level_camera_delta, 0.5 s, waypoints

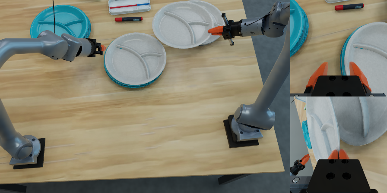R 253 878 682, -77 56 31, 52 83 -21, 2. L -210 889 617, 21 81 55, 97 -12 -20, 42. Camera 999, -2 91 41, 100 2 0

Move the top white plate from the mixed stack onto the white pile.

R572542562500512500498 L499500501500498499501
